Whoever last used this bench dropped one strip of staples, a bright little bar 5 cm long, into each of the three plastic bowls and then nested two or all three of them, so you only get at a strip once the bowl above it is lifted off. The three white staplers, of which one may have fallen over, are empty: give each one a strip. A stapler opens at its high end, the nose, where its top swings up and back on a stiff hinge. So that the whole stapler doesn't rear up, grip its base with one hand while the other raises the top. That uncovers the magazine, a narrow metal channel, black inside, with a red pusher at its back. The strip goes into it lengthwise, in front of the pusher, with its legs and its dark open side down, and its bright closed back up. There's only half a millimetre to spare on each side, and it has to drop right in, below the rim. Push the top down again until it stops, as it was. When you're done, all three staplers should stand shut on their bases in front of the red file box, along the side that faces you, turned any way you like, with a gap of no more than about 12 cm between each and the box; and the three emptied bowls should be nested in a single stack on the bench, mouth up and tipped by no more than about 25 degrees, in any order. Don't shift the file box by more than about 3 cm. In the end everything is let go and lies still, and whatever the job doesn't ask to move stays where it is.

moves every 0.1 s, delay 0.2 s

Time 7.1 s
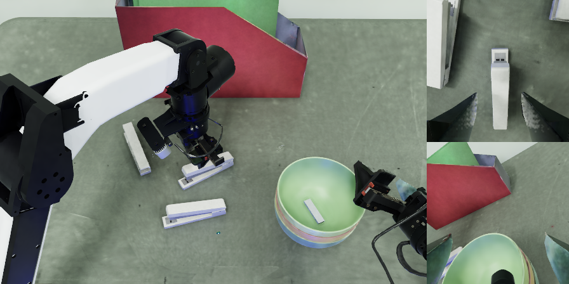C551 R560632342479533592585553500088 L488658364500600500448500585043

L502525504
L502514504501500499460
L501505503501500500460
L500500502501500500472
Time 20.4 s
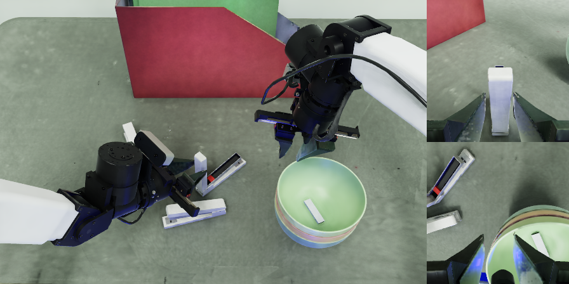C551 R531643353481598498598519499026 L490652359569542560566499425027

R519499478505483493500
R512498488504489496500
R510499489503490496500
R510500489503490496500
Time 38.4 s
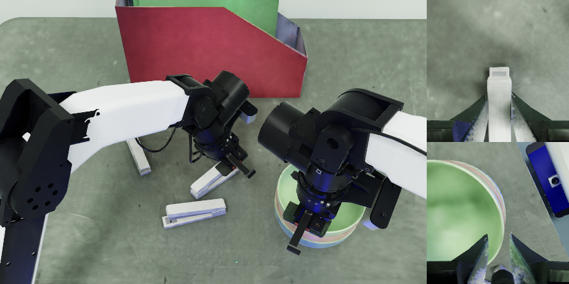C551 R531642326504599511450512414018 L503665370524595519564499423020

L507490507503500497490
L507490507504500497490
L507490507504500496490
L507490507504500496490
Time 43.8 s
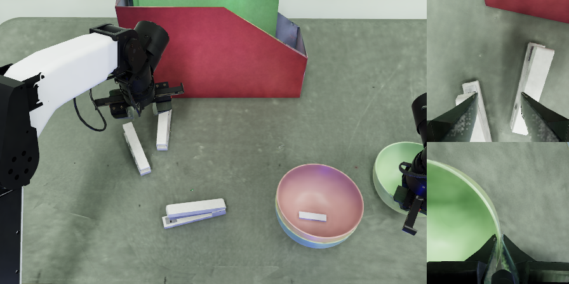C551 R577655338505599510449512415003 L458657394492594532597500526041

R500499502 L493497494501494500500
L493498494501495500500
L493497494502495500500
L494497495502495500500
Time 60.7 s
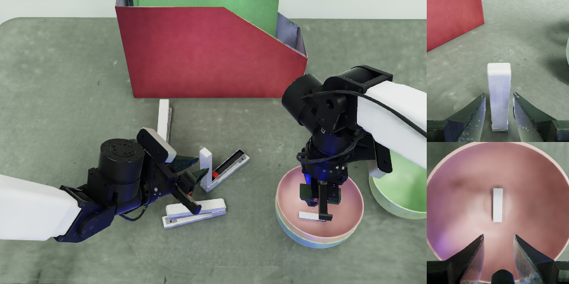C551 R537655340499600500485500401026 L491652360569541559565499424027

R499517502
R498514502
R498513501
R498513501
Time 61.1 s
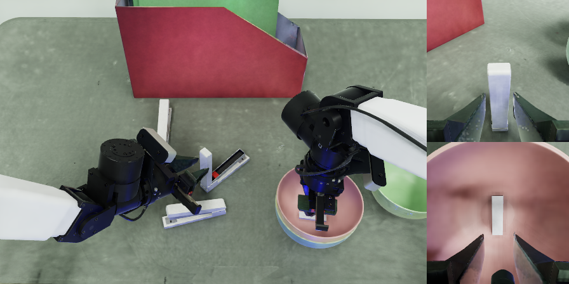C551 R537661341498600500484500401026 L491652360569541559565499424027

R498511501
R498509500
R498508500
R498509500
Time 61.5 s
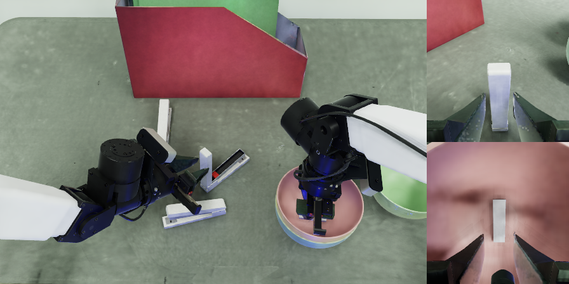C551 R537665341498600501484500401026 L491652360569541559565499424027

R498510500
R498508500
R498505500
R498503500
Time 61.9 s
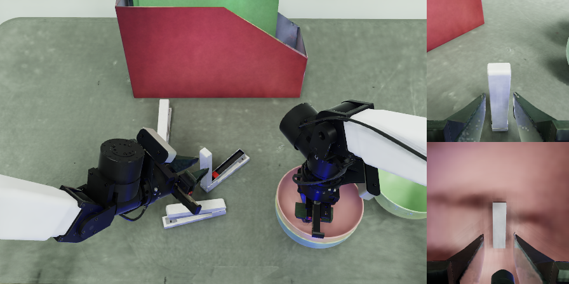C551 R537667341498600501484500401026 L491652360569541559565499424027

R499502499500499500474
R499502499500499500474
R499502499500499500487
R499502499500499500489
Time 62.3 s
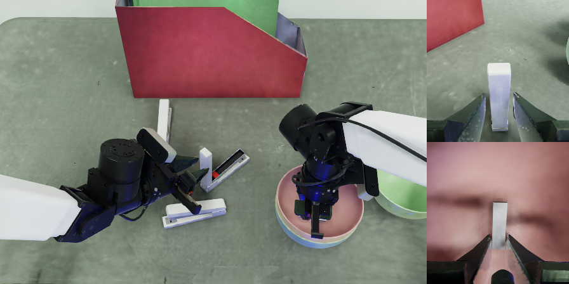C551 R537668341498600501484500401012 L491652360569541559565499424027

R499501499500499500489
R499501500500499501489
hold
hold
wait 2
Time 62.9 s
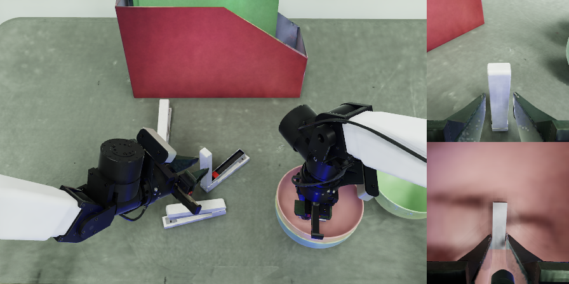C551 R537668341498600501485501401011 L491652360569541559565499424027

R500480499
R500458499
R499443501501496500490
R499443500501491500490
R492459504500487500490
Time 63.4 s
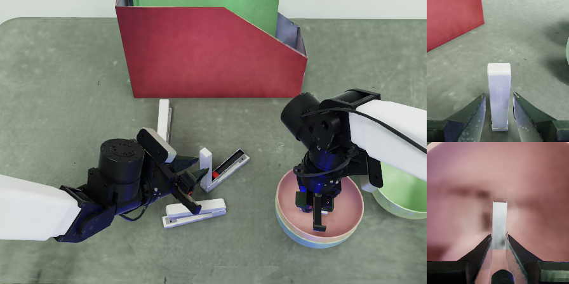C551 R535654342495600502488502401011 L491652360569541559565499424027

R484473510501485501490
R478486514501485502490
R477490515502485502490
R476493517503486502490
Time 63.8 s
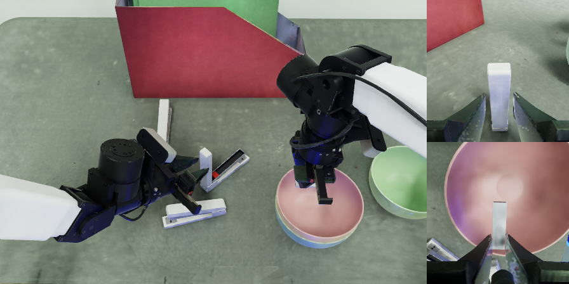C551 R530645346493600502503502400011 L491652360569541559565499424027

R476494518503486502490
R476495518504486502490
R476495518504486502490
R475496519504486502490
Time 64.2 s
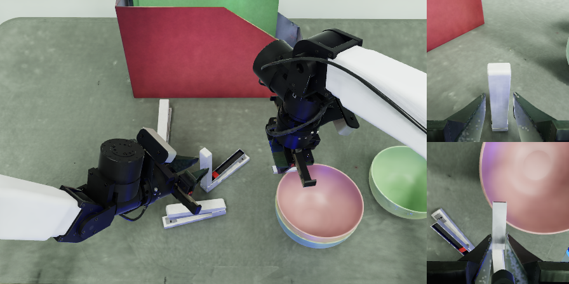C551 R521644352490599503521505402011 L491652360569541559565499424027

R475497520504486501490
R475499519505486501490
R476501518505486502490
R477505519505486502490
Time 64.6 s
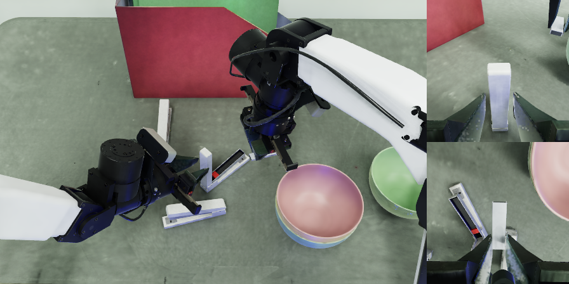C551 R512645359487599504537509408011 L491652360569541559565499424027

R477507519505486502490
R479513517505486502490
R482517514505487502490
R489511510504491501490
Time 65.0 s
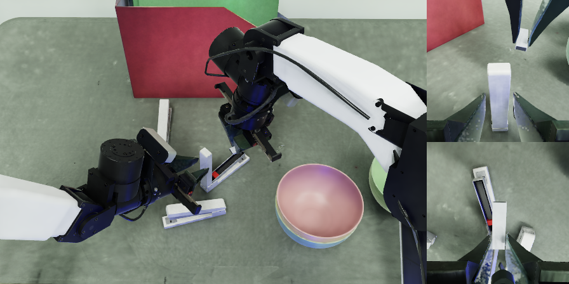C551 R504649364484599506553513416011 L491652360569541559565499424027

R493512507504493501490
R495513505504493501490
R495514505504493501490
R496508505503495501490
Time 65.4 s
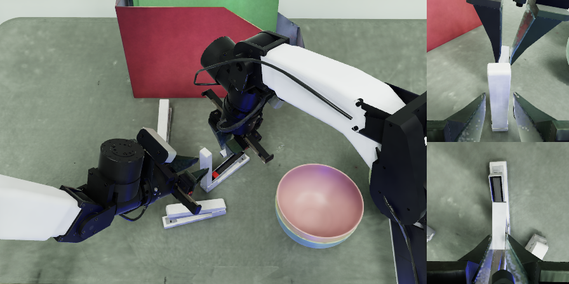C551 R502656366482598507562517423012 L491652360569541559565499424027

R497507504502498500490
R498506503
R499507503
R499506503
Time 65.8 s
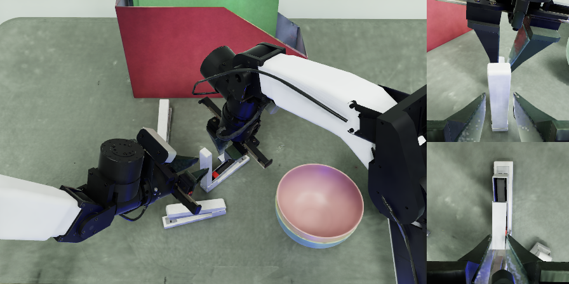C551 R501659367481598507564518425012 L491652360569541559565499424027

R499506504
R499506504
R500505504
R500502503
